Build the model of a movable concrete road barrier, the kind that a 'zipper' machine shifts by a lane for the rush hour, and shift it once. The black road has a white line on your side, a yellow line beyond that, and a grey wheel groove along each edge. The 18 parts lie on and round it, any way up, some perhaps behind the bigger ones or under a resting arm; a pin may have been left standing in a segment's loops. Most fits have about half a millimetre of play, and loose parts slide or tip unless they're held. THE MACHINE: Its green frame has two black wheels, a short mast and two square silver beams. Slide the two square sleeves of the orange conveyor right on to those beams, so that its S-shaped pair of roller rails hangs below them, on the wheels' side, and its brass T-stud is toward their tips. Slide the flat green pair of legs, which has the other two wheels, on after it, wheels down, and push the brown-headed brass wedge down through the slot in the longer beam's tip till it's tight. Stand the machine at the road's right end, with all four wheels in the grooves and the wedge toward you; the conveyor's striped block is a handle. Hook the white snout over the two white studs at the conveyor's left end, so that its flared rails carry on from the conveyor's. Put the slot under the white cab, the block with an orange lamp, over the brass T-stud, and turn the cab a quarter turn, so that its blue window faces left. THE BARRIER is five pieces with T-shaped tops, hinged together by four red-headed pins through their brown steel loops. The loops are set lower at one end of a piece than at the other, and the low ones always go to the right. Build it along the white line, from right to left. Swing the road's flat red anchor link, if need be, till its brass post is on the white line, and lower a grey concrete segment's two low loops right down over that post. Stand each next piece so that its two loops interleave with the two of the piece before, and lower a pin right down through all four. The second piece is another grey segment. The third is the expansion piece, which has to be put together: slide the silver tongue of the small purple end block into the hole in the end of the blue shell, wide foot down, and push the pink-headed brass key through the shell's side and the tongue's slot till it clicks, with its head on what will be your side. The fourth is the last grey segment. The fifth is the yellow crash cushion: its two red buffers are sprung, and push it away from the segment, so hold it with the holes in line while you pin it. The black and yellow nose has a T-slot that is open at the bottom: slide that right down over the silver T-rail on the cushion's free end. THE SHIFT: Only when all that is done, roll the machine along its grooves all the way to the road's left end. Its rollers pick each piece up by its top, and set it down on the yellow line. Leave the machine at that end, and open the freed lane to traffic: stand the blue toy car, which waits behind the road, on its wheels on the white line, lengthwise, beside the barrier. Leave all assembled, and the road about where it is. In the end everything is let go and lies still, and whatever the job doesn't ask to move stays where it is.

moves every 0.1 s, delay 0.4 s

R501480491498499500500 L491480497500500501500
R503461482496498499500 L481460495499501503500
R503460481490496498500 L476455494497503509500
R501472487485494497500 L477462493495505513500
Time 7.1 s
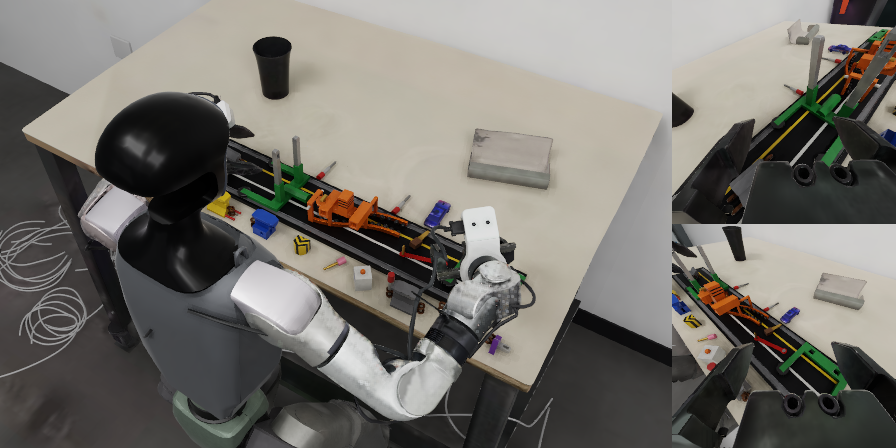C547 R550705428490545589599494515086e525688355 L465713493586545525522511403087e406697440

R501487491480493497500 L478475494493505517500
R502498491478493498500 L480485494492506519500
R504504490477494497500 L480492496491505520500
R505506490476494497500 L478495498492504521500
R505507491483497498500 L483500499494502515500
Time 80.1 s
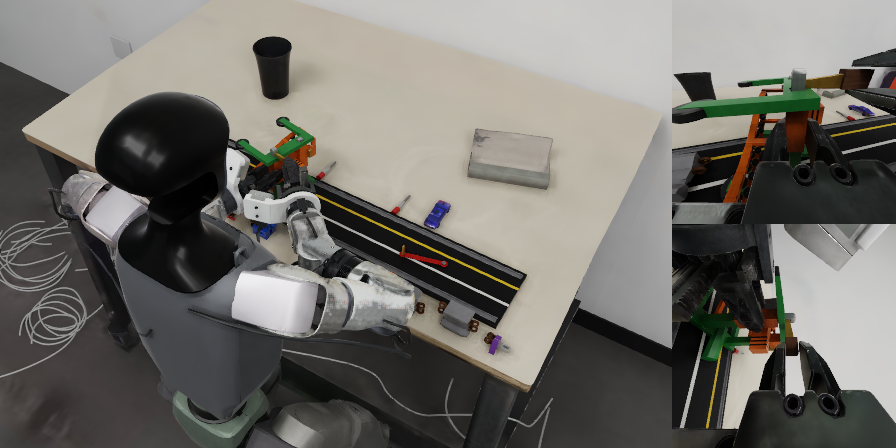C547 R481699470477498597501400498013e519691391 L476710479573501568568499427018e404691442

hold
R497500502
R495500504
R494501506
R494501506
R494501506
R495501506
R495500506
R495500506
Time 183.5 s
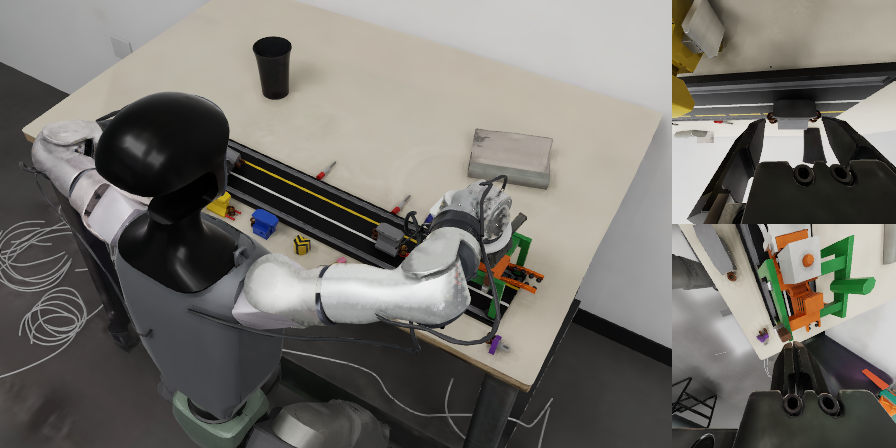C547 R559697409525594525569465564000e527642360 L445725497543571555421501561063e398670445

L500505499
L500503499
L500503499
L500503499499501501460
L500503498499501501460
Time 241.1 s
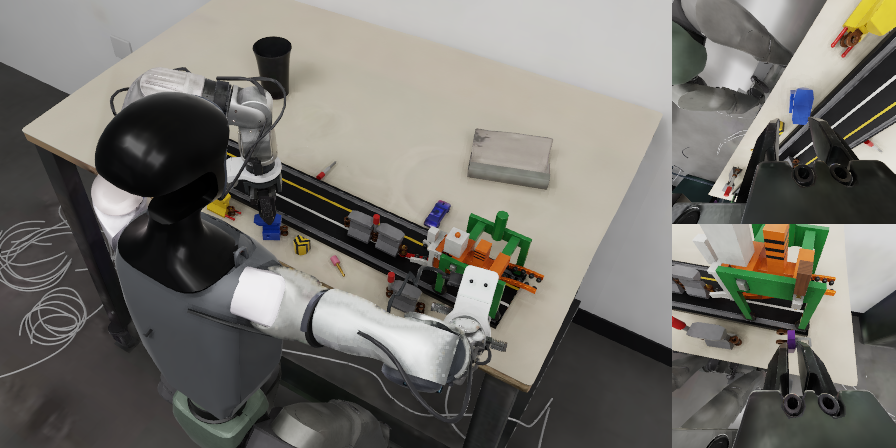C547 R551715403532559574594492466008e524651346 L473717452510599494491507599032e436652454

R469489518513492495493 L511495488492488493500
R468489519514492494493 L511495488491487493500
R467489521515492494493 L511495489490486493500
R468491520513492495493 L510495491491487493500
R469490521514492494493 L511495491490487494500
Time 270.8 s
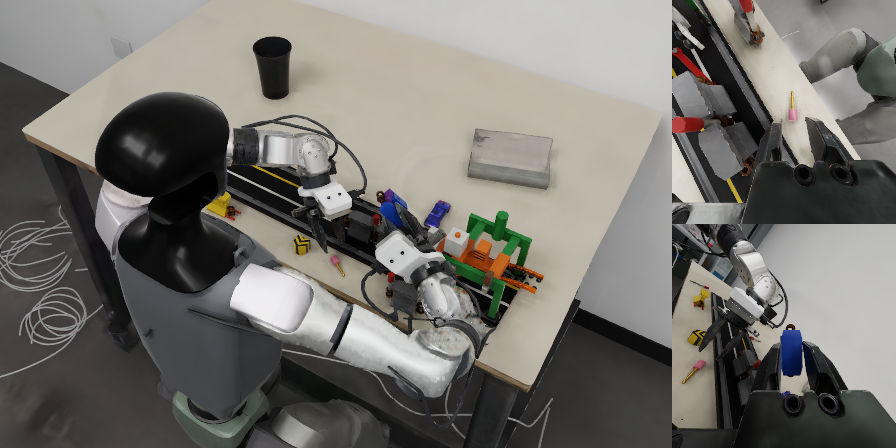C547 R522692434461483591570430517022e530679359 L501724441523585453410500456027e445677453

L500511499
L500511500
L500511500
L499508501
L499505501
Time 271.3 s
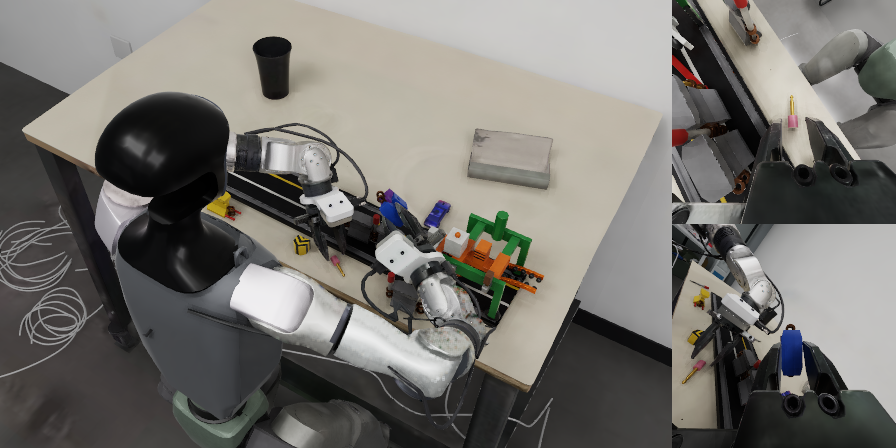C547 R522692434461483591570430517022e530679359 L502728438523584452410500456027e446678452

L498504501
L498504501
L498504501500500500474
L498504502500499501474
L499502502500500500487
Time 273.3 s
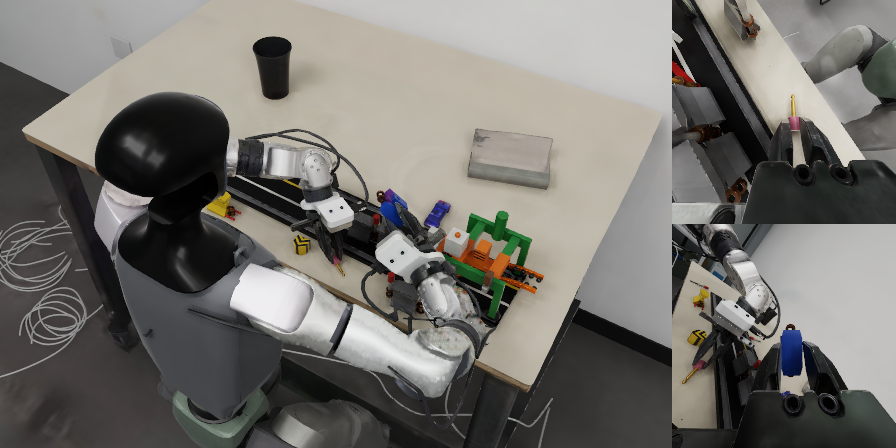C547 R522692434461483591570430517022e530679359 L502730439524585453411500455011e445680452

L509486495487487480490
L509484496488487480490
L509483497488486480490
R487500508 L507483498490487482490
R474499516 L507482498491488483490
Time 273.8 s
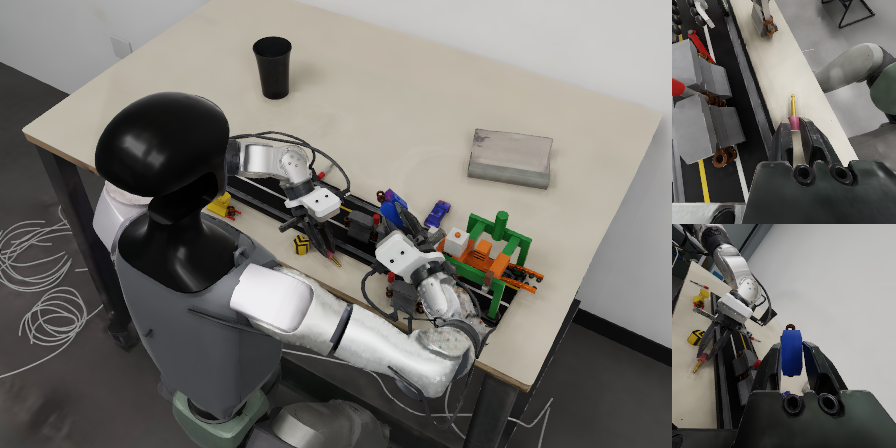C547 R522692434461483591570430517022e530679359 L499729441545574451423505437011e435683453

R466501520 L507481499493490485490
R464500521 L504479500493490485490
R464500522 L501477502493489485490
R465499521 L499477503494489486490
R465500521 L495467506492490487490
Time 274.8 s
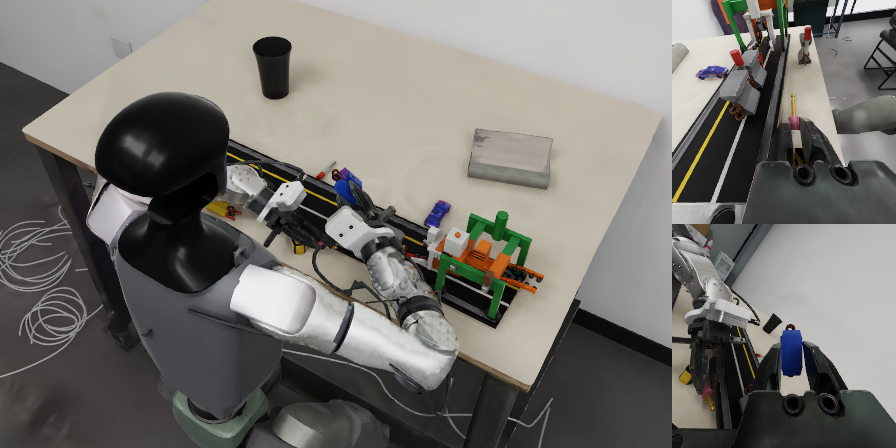C547 R501691448462482591571432517022e529683364 L494723446582546465457508410011e415689449

R497498499 L500469504492491484490e488504491
R498497499 L499472505491489485490
R497498499 L499475505492490487490
L500475505493490488490
L499478504492490489490
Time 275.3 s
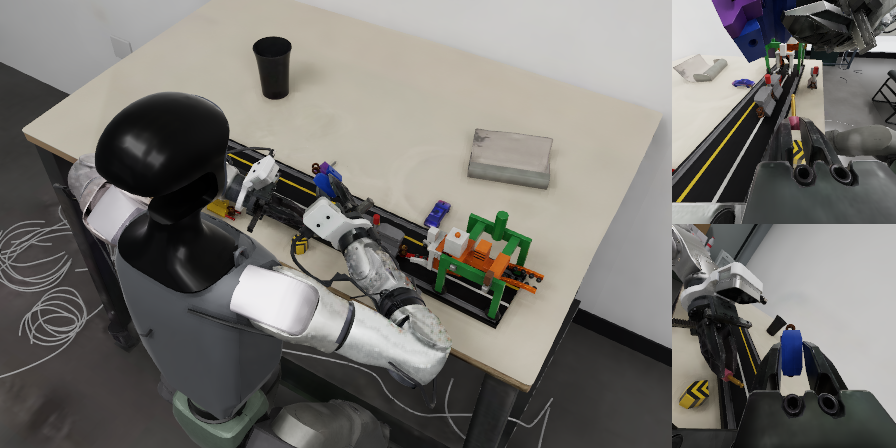C547 R496692451462484591571431517022e528686367 L489713449592529474472500404011e405686446

L498480504491489489490
L498481505490488490490
L497482506488486491490
L497483505489488493490
L500484502494493493490
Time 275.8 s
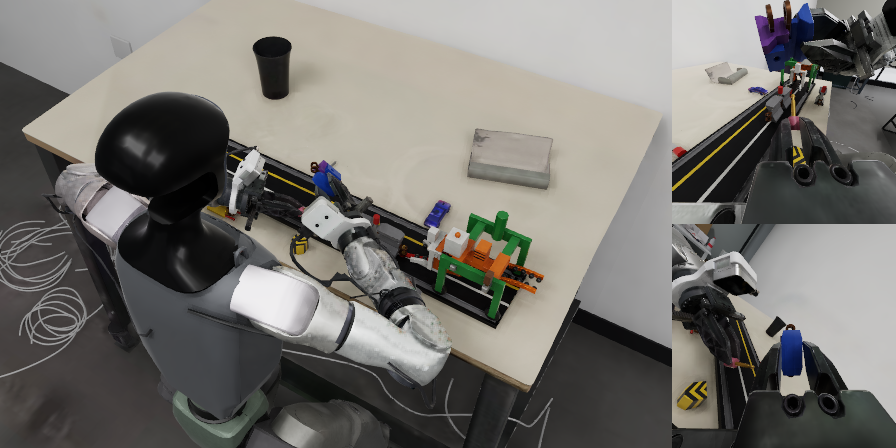C547 R496691451461483591570430517022e528686367 L487709452598517487489490401011e401687443

L502486501498498494490
L502488500499500495490
L502490500499500496490
L502490500499500496490
L502491499500500496490
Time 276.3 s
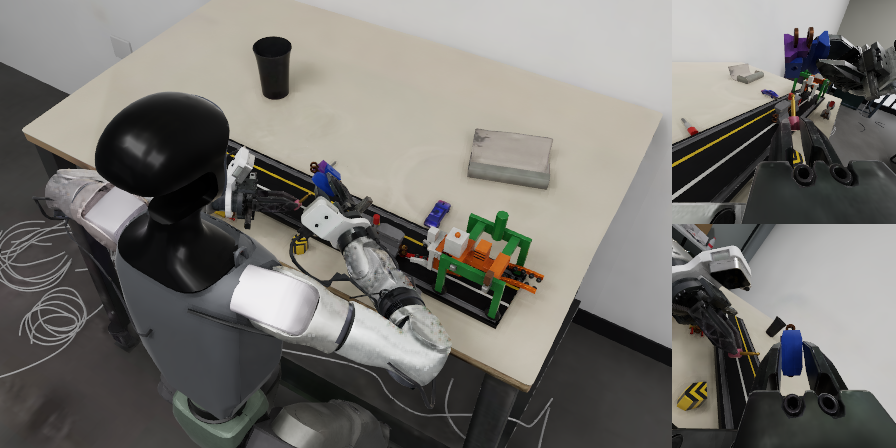C547 R496691451461483591570430517022e528686367 L485707454599512501503480402011e398687440

L501494499
L501497499
hold
hold
hold
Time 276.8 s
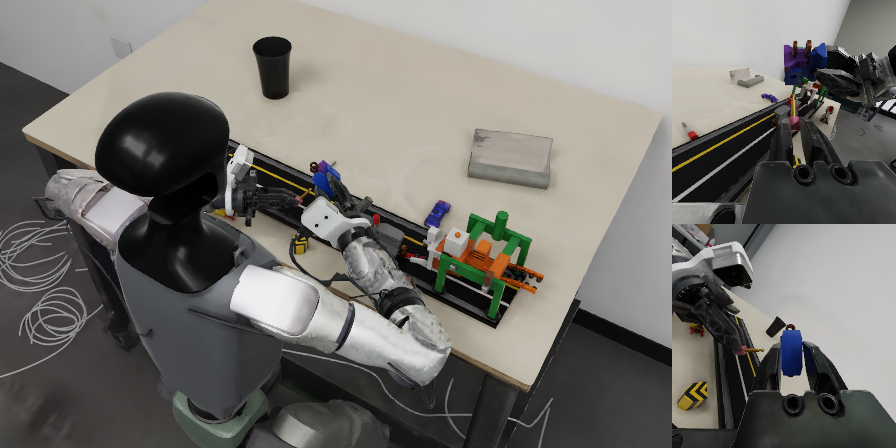C547 R496691451461483591570430517022e528686367 L486704454600508501502479402011e399687440

hold
L503497501499500501490
L505495501
L507493502
L508493502498500501490
L506495502
L503498501
hold
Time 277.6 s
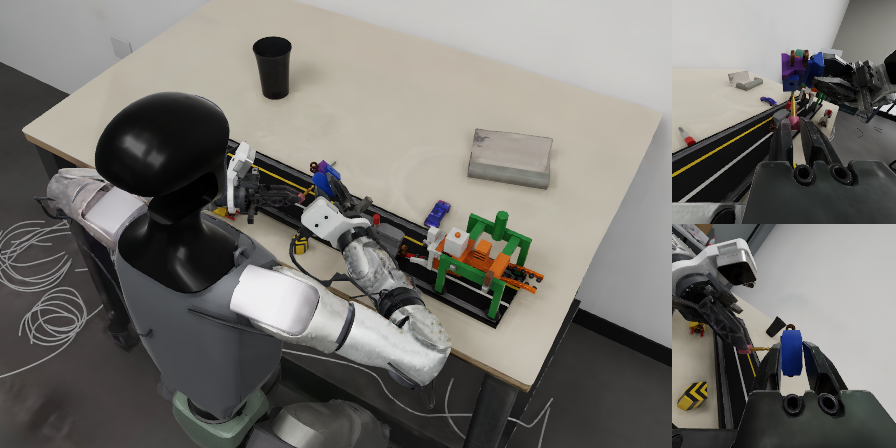C547 R496691451461483591570430517022e528686367 L487703453600508500502478402011e399687441

hold
hold
L501498501
L502497502
L504496502
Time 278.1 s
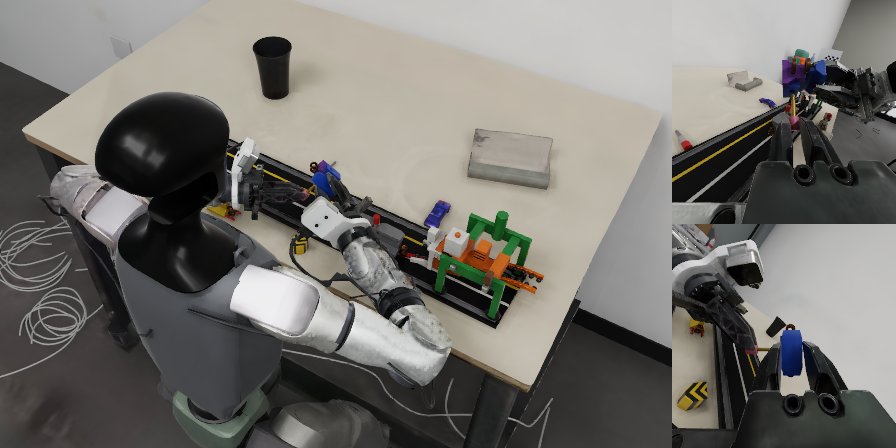C547 R496691451461483591570430517022e528686367 L489702454600509500502476403011e400687442

L504496502
L504496501
L504496501
L503497501
L502498501
hold
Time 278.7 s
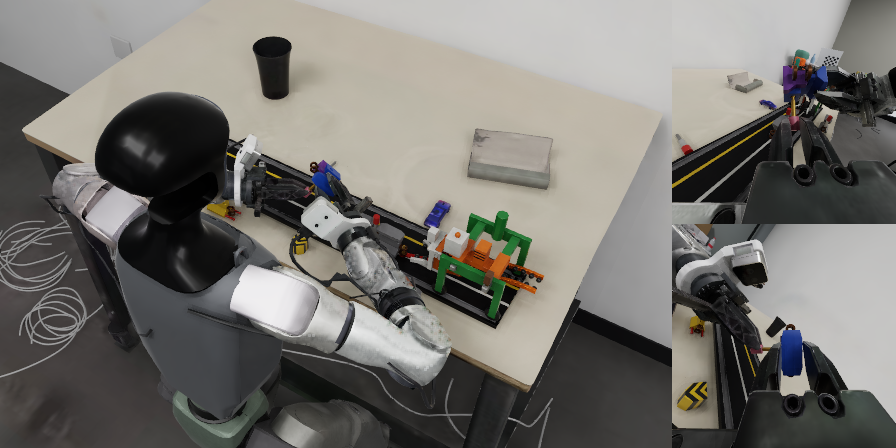C547 R496691451461483591570430517022e528686367 L490700454600509500502477403011e401687443

hold
L502497501
L505495501
L506494502
L506493502
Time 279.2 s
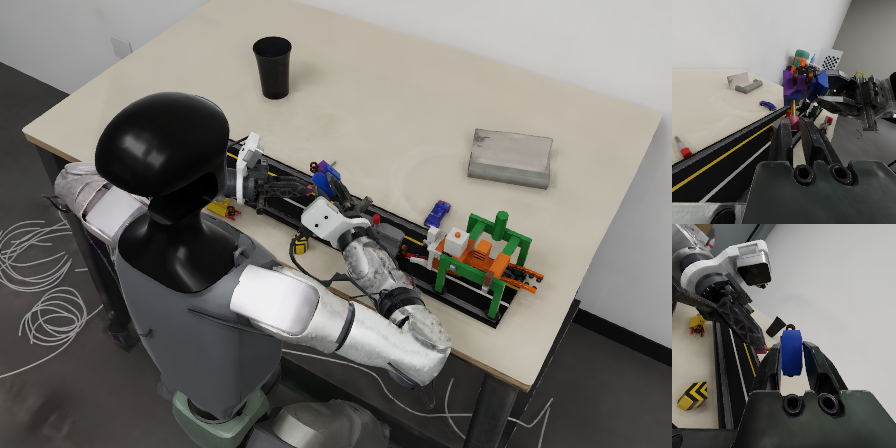C547 R496691451461483591570430517022e528686367 L491699454600509500502477403011e402687444

L506494502
L507493502
L507493502
L507493502
L504495501
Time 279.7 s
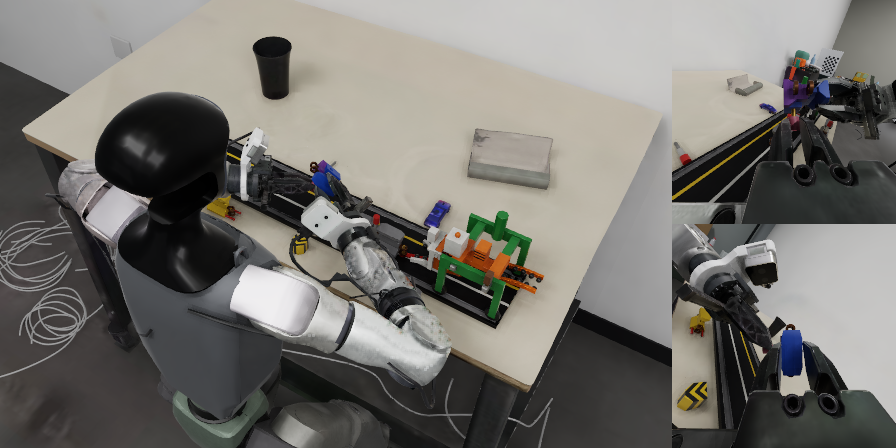C547 R496691451461483591570430517022e528686367 L493697455600509500502477403011e403686445

L502496501
R498501499 L501496500
R498501499 L501496500
R498501499 L501496500
R498500499 L501496500
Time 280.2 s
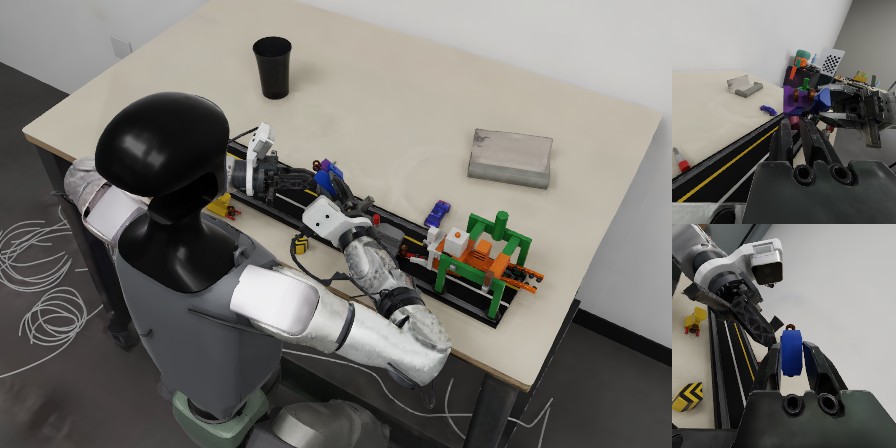C547 R497691451463482591570430515022e528686367 L495696456599510500503477403011e405686446

L501496500
L501496500
L501496501
L501496501
L501497500
L501497501
L501497501
L501498500
R498501500
R498501500
R498501500
R498501500
R498501500
R498501500
R498501500
R498502500
R498502500 L501498501
R498502500 L502497501
R498501500 L503496501
R498501500 L503496501
R497502500 L503496501
R496502500 L502497501
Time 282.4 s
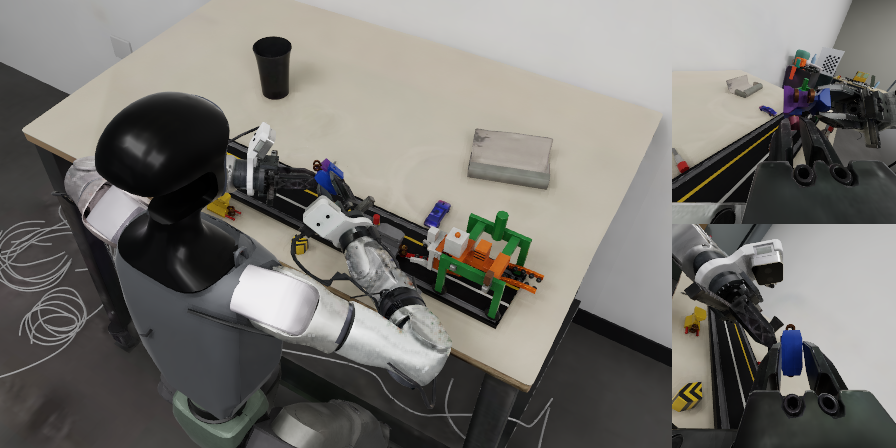C547 R497691451463482591570430515022e528686367 L495696456599510500502477403011e405686446

R496503499 L502497501
R496503499 L501497501
R496502499 L501497501
R496502499 L501497501
R496502499 L501496501
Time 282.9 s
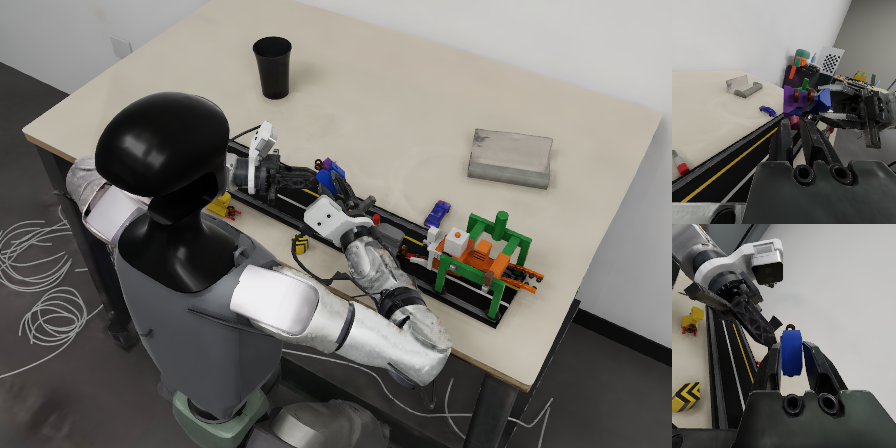C547 R497690451464482591571430514022e528686367 L496695456599511500502477403011e405686446

R496502499 L501496501
R496502500 L501497501
R496502499 L501497501
R496502499 L501497501
R496503499 L501497501
R496503499 L501497501
R496503499 L501497501
R496503499 L501497501
R496503499 L499498500
R496502499 L498500500
R496503499 L496501500
R496502500 L495502499
R497502500 L495503499
R498502500 L495505499
L496504500
L497503500
L498503500
L498503500
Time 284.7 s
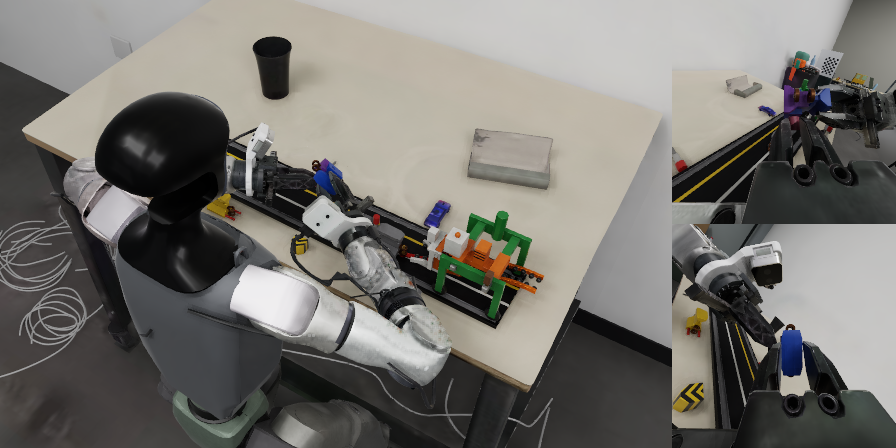C547 R496691451462482591570431516022e528686367 L495696455600509500502475403011e404686446

L498503500
L498503500
L499502500
R502500501 L499502500
R502500501
R502500501
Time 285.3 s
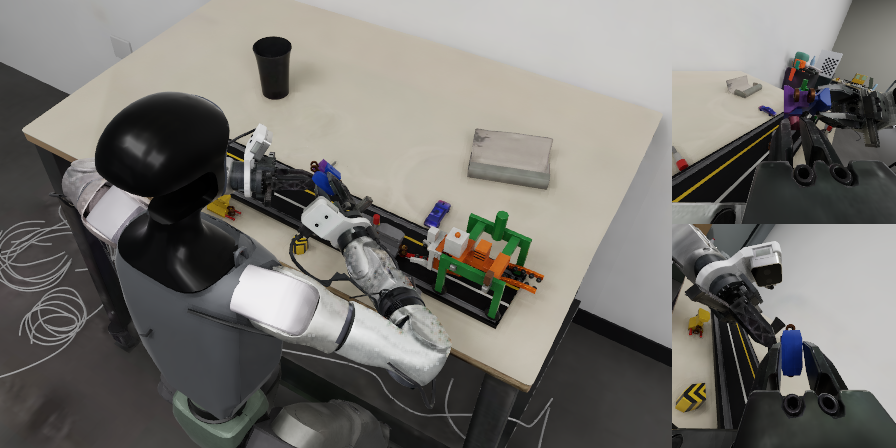C547 R496691451462482591570431516022e528686367 L494696455600509500502476403011e404686445

R502500500
R502500500
R502500500
R502500500
hold
L500501500500499501514
L500501500500500501507
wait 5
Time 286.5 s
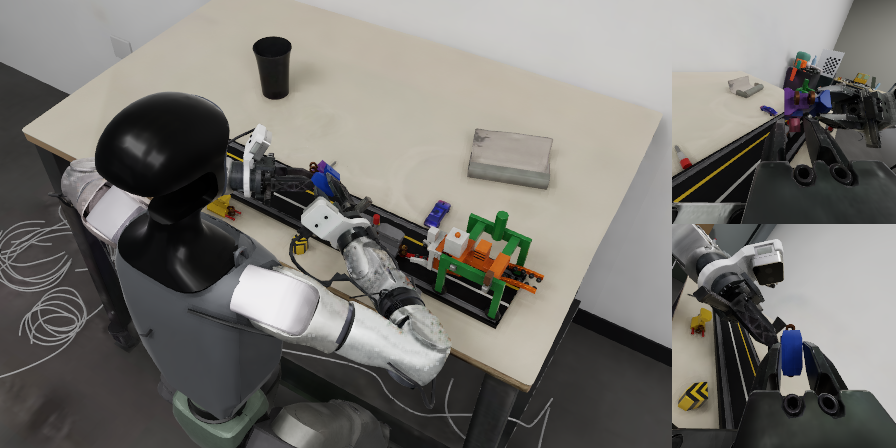C547 R495691450461483590570430517022e528686367 L494696456600509501503477403019e404686445

L500501500
L499502501
L499502501
L499502501
L499502501500499500483
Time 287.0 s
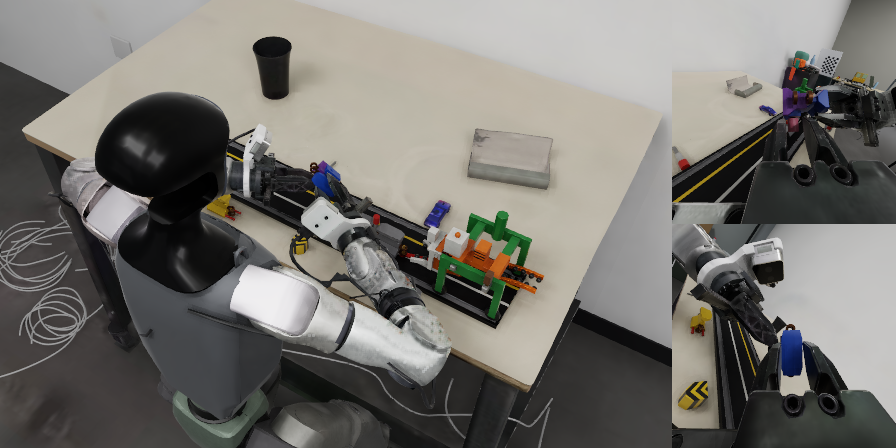C547 R496692450461483591570430517022e528686367 L494696455600509500502477403018e404686445

L499502500500499500483
L499502501500499500488
L500501501500499500488
L500501501500499500488
L501500501497502500490
L502498501495504499490
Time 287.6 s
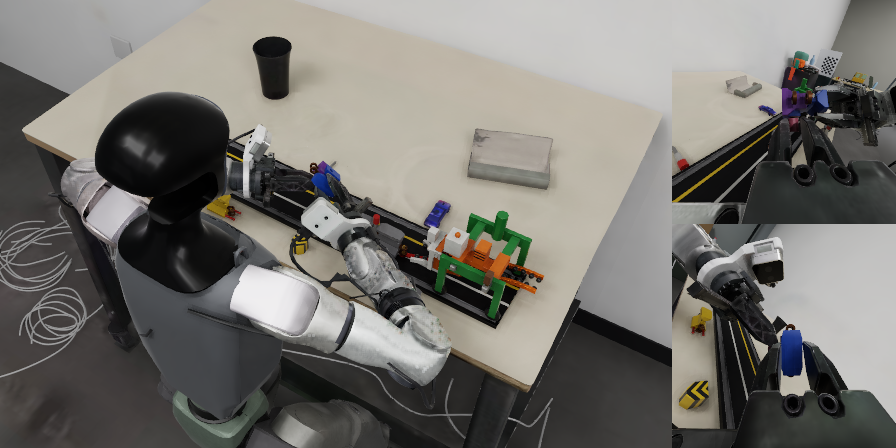C547 R495692450461484591570430517022e528686367 L494696455600509499501477403013e404686445

L503497501493506499490
L504496502492506498490
L505495502492507498490
L505493502492507497490
R498501500 L503494502494505498490
R498501500 L502494502496502498490
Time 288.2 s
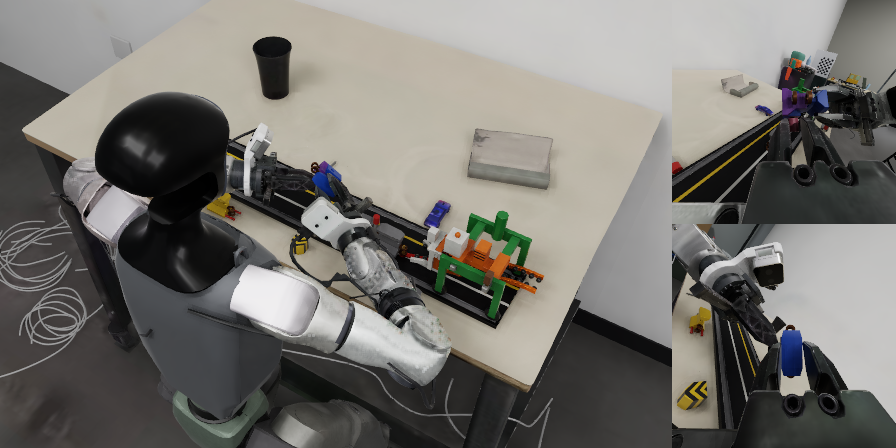C547 R496691451462483591570430516022e528686367 L494696455599508494496472404013e405686446

R498501500 L502494501
L502494502
L502494502
L502494502
L501494501
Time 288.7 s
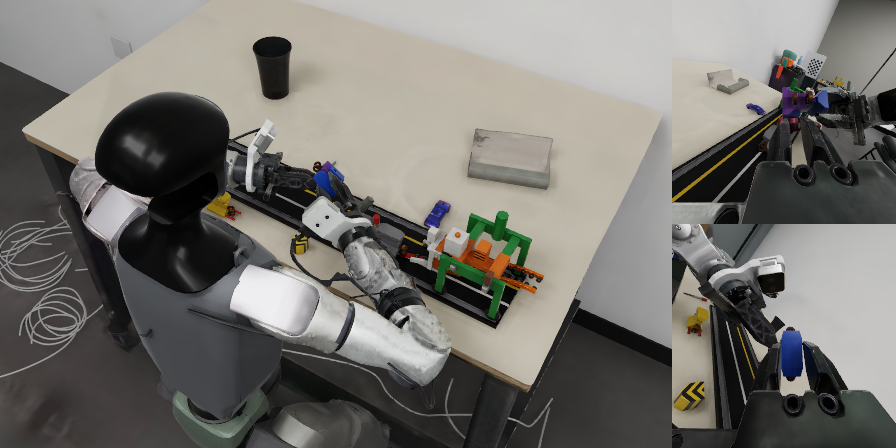C547 R496691451462483591570430516022e528686367 L495696455599507487490466407013e407686447

L501494501
R498501499 L501495501
R498501499 L501496501
R498502499 L501496500
R498502499 L500496500
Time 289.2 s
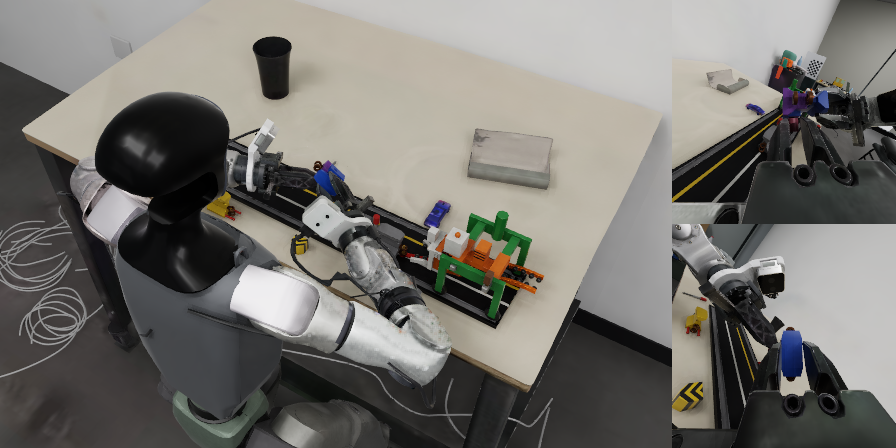C547 R496691451462482591570430515022e528686367 L495696455599507487490465407013e407686447

R498502499 L500497500
R499502499 L500497500
R499502499 L500497500
R499501500 L500497500
R499501500 L500497500
R499502500 L500498500
R499502499 L501498500
R499502499
R499502500
R499502500 L499501500
R499502499 L497503499499501501490
R499502499 L497503499499501501514
R499503499 L498503499499500501510
R500503500 L499504500500500501508
R500503500 L499505501
R500503500 L499505500
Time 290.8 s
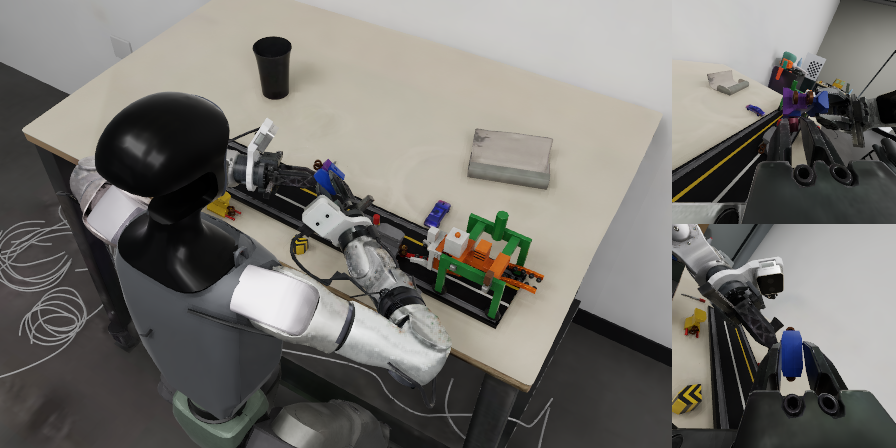C547 R496690451462481591570430515022e528686367 L495695455599506486489464407015e407686447

R500503500 L499505501
R500503500 L487509500
R500502500 L476513500
L470516501504502505500
R506494502503503501490 L470521499506506510500
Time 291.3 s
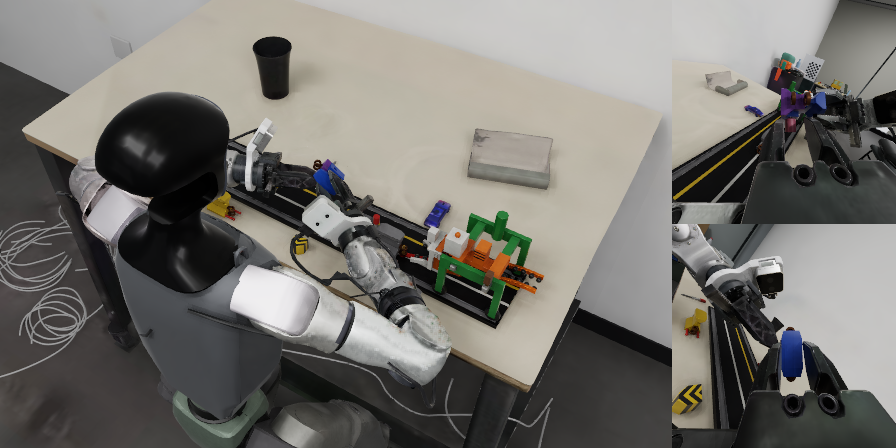C547 R496690451462482591570430515022e528686367 L495695455599505486489464407022e405686446

R506492503503503501490 L475526502509508515500
R505494502503503500490 L479527507511507518500
R503495502 L483528509512508519500
R502497501 L482530510512507521500
L481532511512507522500
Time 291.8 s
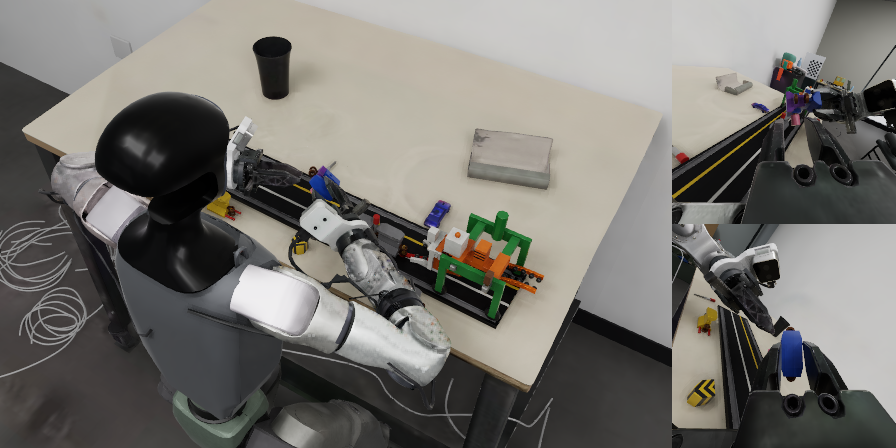C547 R495693450460485590570431519022e528686367 L485697458599508486488472405023e401682445

L480532512512506522500
R498505505492499500490 L479533513512506522500
R497511509485498499490 L478533514511506522500
R498516512478498499490 L482528509506503518500
R499521512476498499490 L486523505501500513500
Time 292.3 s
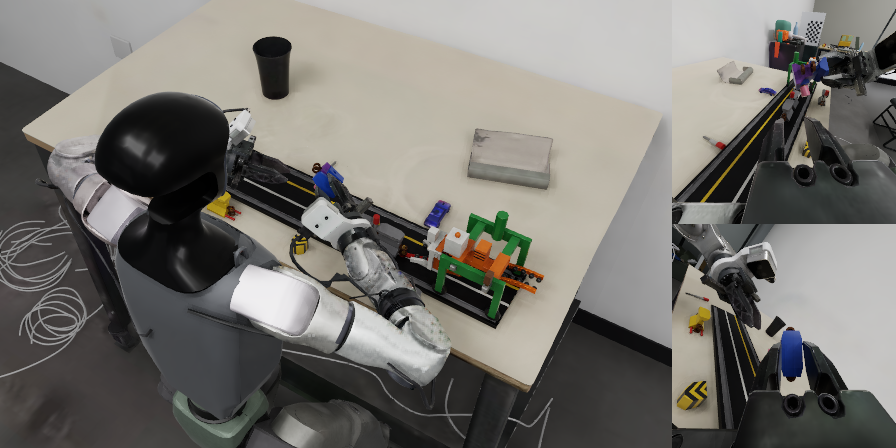C547 R496692451462483591570430516022e528686368 L481701463593531480481494402023e401677446

R499521511475498499490 L490518500497499509500
R499521511475498500490 L491516500497499507500
R498520510475498500490 L491515500497498507500
R499521510476498500490 L491515500497498507500
R500521510476497500490 L493512500497498505500
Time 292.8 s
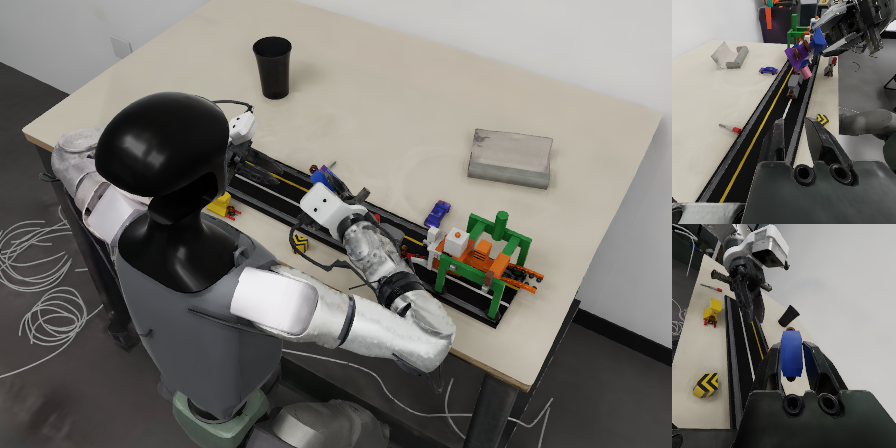C547 R495696455458508591567435536022e530682372 L477705467587545480475504403023e402676447

R501521510476497500490 L496508499498499503500
R501520510476497500490 L497504500
R502520510476497500490 L498502501
R502520509476497500490
R503519509476498500490
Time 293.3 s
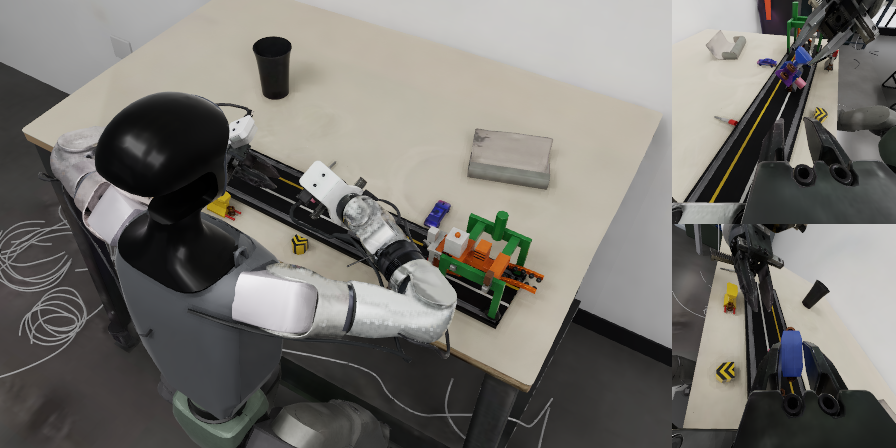C547 R493703460454537580563450559022e530678381 L476709467585549479476500403023e402676447

R503518509476498499490
R503518510476498499490
R504518509477498500490
R505516508479499500490
R507512506484501500490
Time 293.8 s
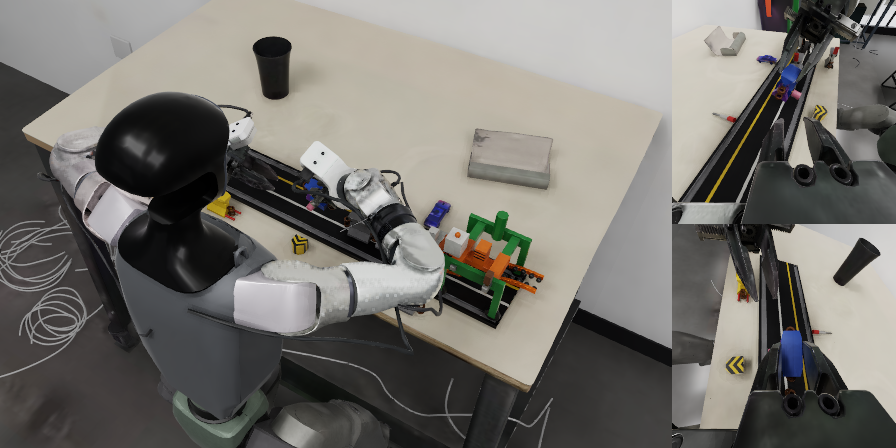C547 R491710464449561560558473577022e526674393 L475709467584550480477500403023e402676447

R509510503491501499490
R510509501495501498490
R509507500497500498490
R507508500497500498490
R508507500
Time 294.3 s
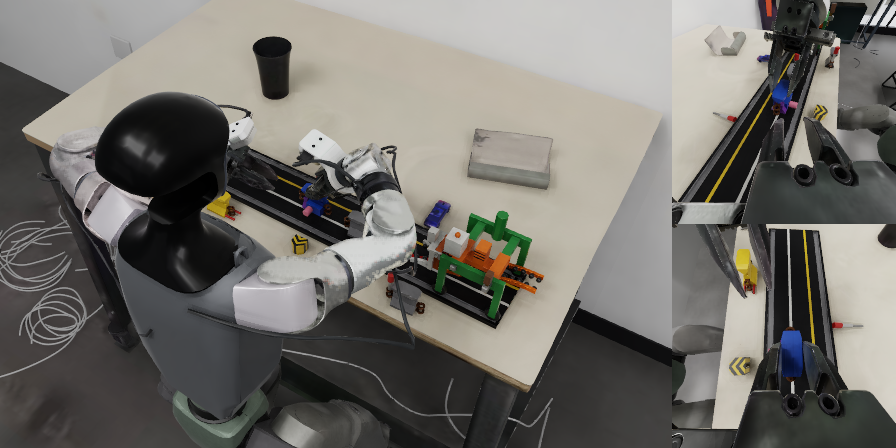C547 R490716467446574541556495583022e518672404 L475709467584550480477500403023e402676447

R506507500
R506505499
R504503499
R504502499
R504501500
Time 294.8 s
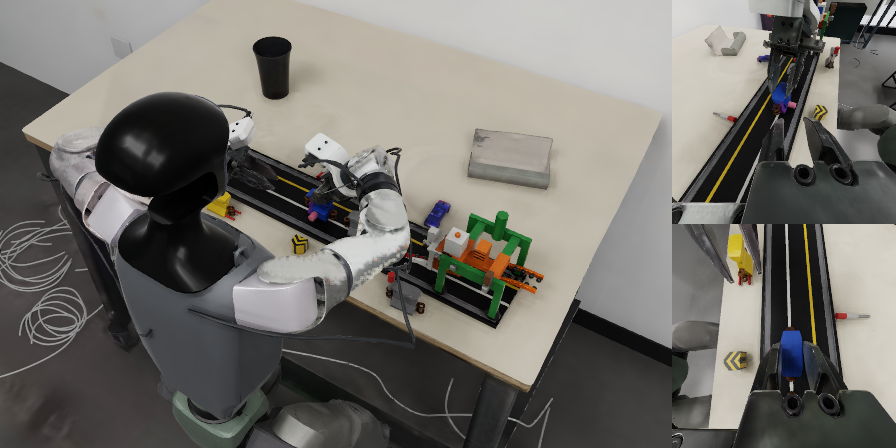C547 R492719467447575539556497583022e517673405 L475709467584550480477500403023e402676447

R504501500
R504501500
R503500500
R502500500
R502499501
R502499501
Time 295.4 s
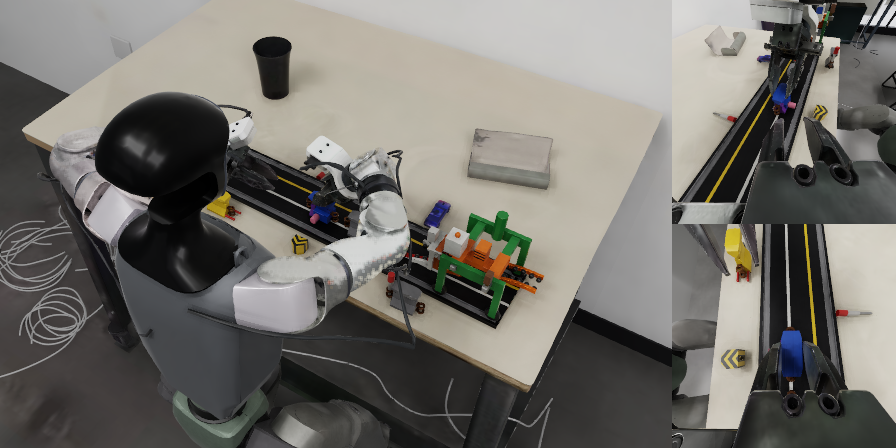C547 R493720467447576538556497583022e517673405 L475709467584550480477500403023e402676447

hold
hold
hold
R502502498499500501490
R504504497
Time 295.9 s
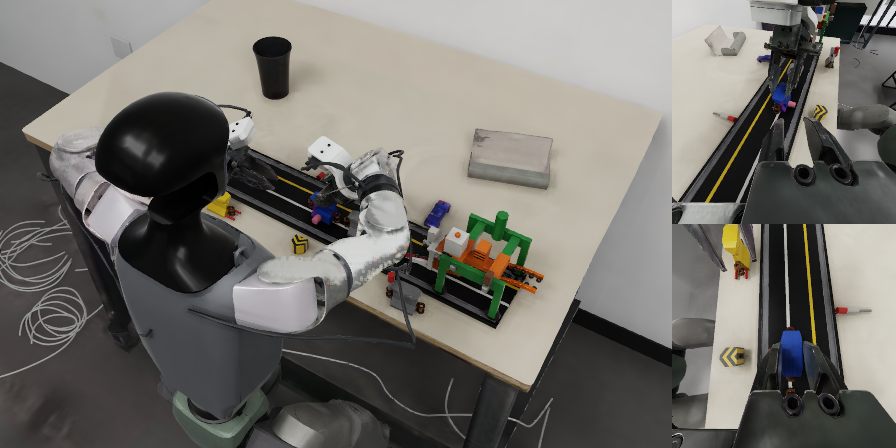C547 R493720467448576538556497583022e517673405 L475709467584550480477500403023e402676447

R507504495
R509504494
R507503494
R504502495
R505503494
R505503495
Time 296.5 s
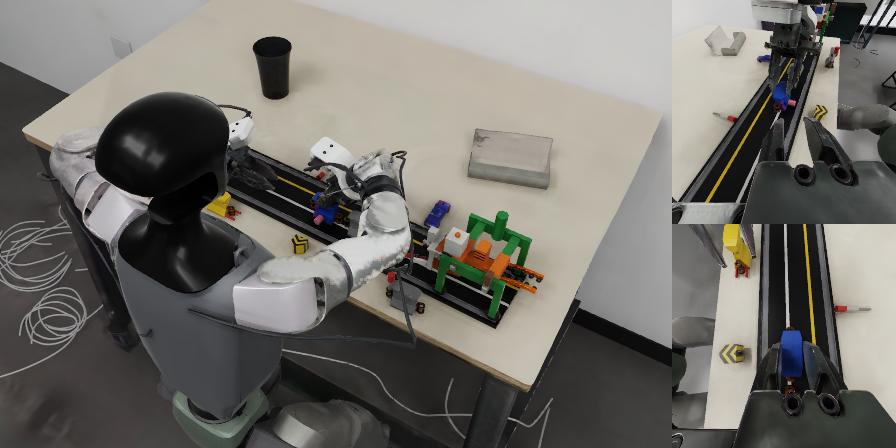C547 R496720466448576538556497582022e517673405 L475709467584550480477500403023e402676447

R504503495
R503503496
R503503496
R501503497
R500503498
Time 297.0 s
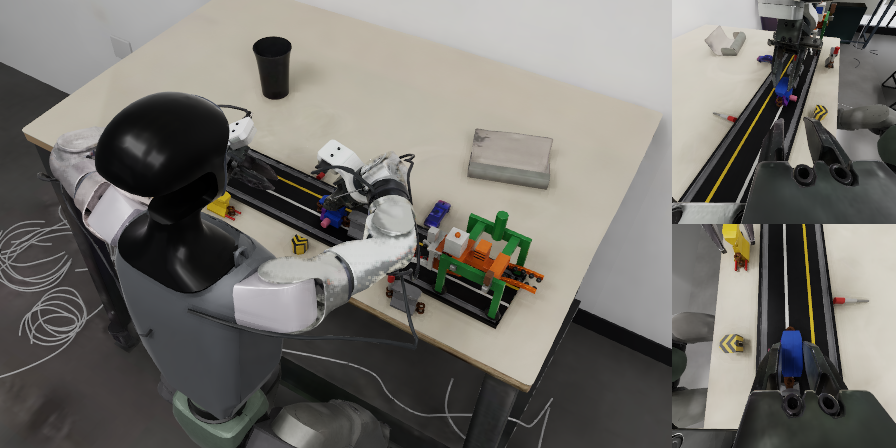C547 R498720464447576538556497583022e519673403 L475709467584550480477500403023e402676447

R500503498
R500503498
R500503498
R500502499
hold
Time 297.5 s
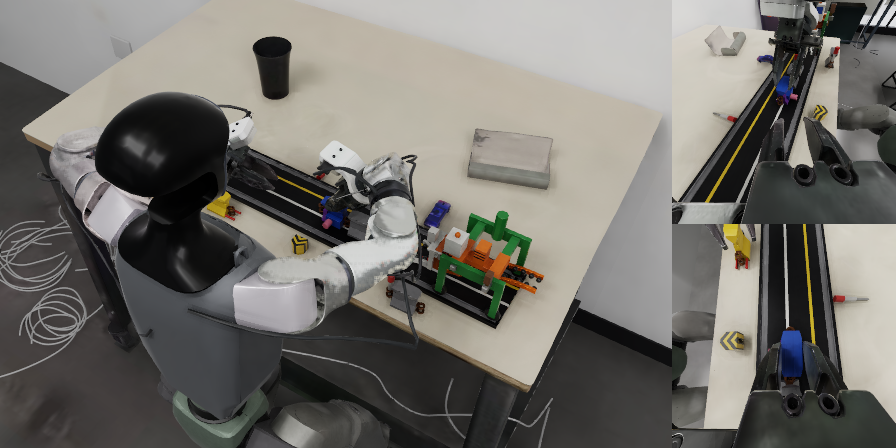C547 R498720464447576538556498583022e519673403 L475709467584550480477500403023e402676447

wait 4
L509505511500494503500
R500500500 L518510523501487506500
L516511522501487506500
R500500500500500500514 L514515524500484507500
R500500500500500500512 L517517526499482507500
R500500500500500500510 L521518529498479507500
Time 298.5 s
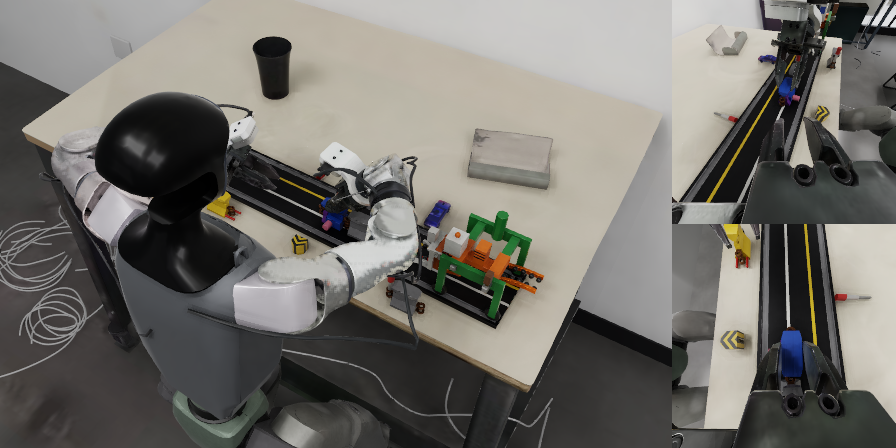C547 R498721464447576538556498583022e520673403 L478710470584551484482500402023e404677448

L519518528498478507500
R504488497 L516516526497477507500
R508477494500501500500 L515514523497477507500
R518474489502506503500 L512511519497477506500
R524477486504511506500 L510508516497478505500
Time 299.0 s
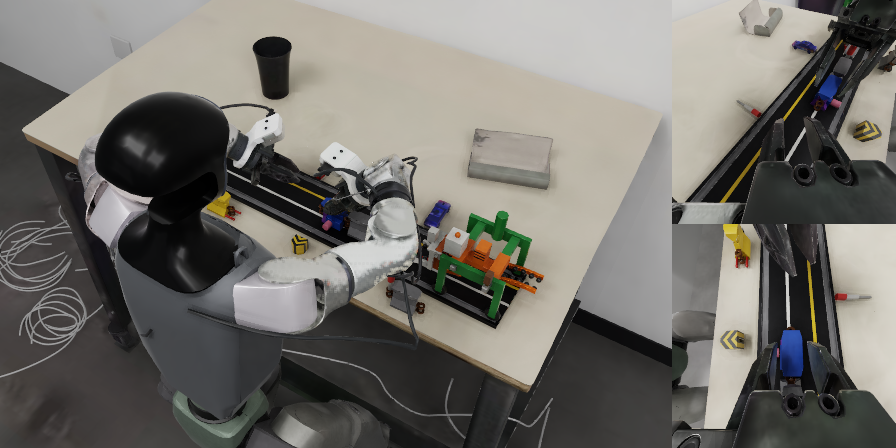C547 R498721463447576538556498583032e521673401 L486717481580560507509499400023e413680452

R518485490504509505500 L507501510498485503500
R516489490504509505500 L506499508498486502500
R516490491505510506500 L505498507499486502500
R522491490505511506500 L508498505498487502500
R515490493505509505500 L506497504499489502500
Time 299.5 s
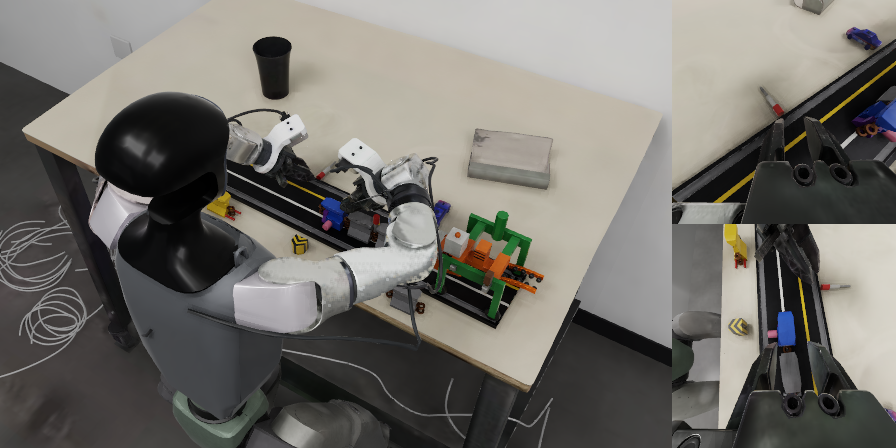C547 R508714458450575544564498576032e526670394 L490723489568568528540498409023e421684453

R513491495505507504500 L505497503499491501500
R512491495504506504500 L505496501499492500500
R509492497504505504500 L505496500499494500500
R507492498503504503500 L505496500500495500500
R506493498503504503500 L505497500500496500500
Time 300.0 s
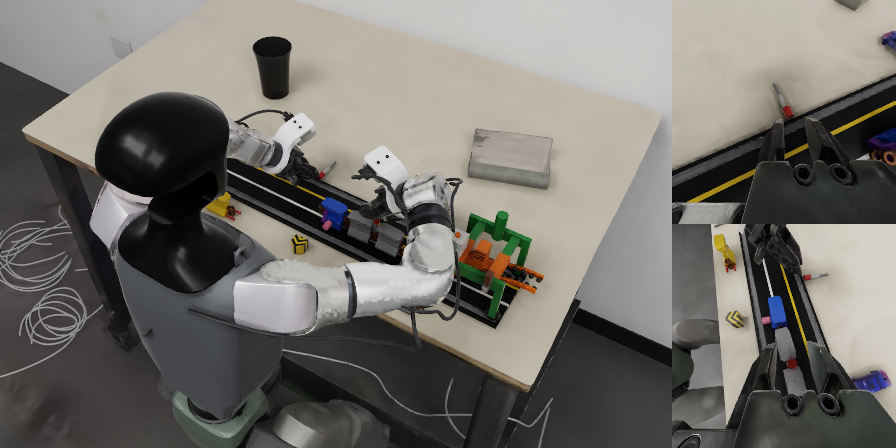C547 R516712454453570554574498567032e530670386 L491724492558571539557498418023e425685453

R507494498503504502500 L505496499500497500500
R505495499502503502500 L505497499499498500500
R502495500502502502500 L505497500499491501500
R500495501 L506497501498484502500
R501496501 L506496500498480502500
